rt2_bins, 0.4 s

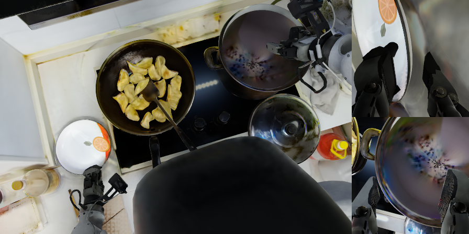R 410 -339 353, 64 24 -73, 17 -97 -18, 69. L 254 299 18, 81 -11 -57, -58 -15 -80, 25. Camera 185 17 995, 18 -5 -98, -30 -96 0

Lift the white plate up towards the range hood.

0 128 128 128 128 128 128 108 133 128 125 128 128 128 255
